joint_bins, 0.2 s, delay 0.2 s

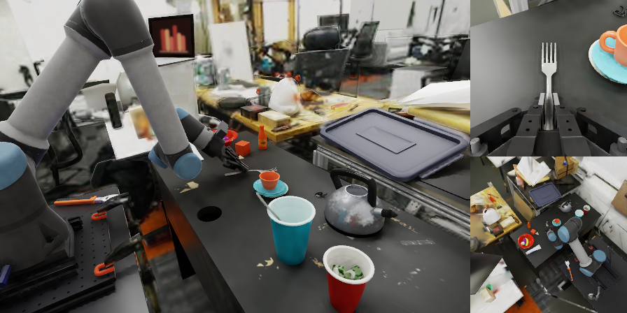R joints -175 -43 122 -208 -114 26, 606 83 28, 61 -36 -70, -50 -86 0, 8. Camera 206 -642 462, 42 80 -43, 87 -49 -9

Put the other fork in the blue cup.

111 95 133 174 148 120 0
